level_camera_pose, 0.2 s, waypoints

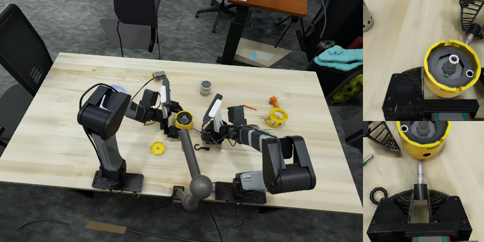R 122 823 416, -57 74 36, 46 -7 88, 22. L 28 814 467, 87 49 7, 7 1 -100, 92. Camera 846, 2 87 50, 100 -2 0
R531706354443574536546493588022 L507704367587549507507501400092

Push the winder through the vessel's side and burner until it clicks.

R531706354443574536546493588016 L507705366586550507508500400093
